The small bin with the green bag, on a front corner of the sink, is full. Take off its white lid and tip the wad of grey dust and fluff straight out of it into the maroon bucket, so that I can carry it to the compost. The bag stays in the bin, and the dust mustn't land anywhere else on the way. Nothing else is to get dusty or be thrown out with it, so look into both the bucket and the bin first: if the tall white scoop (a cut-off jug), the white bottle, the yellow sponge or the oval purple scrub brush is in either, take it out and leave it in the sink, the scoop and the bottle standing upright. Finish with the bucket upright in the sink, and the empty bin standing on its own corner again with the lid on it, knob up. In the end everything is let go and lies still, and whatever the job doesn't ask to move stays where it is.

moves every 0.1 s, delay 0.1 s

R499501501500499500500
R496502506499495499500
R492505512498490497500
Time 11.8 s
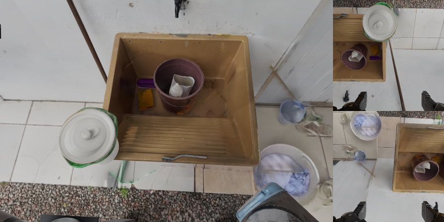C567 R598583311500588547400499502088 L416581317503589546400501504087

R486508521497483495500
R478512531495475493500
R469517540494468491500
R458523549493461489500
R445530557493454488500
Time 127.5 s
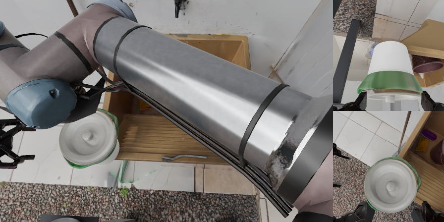C567 R432643303500600500589500546087 L395681296585550516481500598087

R500496500
hold
hold
hold
R500502500
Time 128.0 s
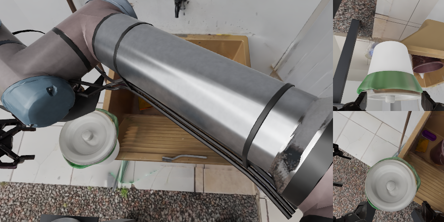C567 R432641303500600500589500546087 L395681296585550516481500598087

R500502500
R500502500
R500502500
hold
hold
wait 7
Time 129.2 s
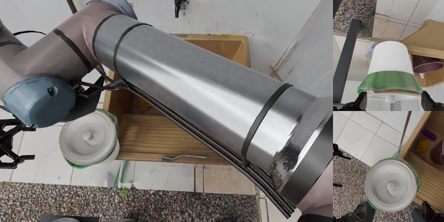C567 R432642303500600500589500546087 L395681296585550516481500598087

hold
hold
hold
hold
hold
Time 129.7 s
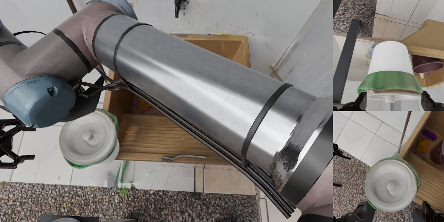C567 R432642303500600500589500546087 L395681296585550516481500598087

done
